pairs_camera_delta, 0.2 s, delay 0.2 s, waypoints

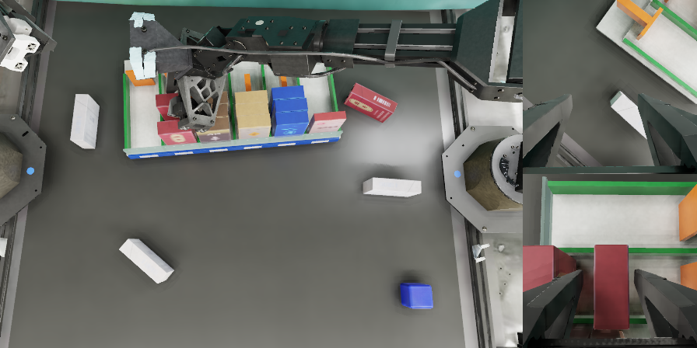R -154 -125 604, -64 22 73, -11 -97 20, 33. L -315 -202 502, 29 -11 95, 68 72 -12, 42. Camera 677, 4 -21 -98

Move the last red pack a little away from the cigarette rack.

R: position x=+34 y=-11 z=-41 grip=+1 | L: position x=+0 y=+0 z=+0 rotation rx=+0.2 ry=+0.0 rz=+0.1 grip=+1
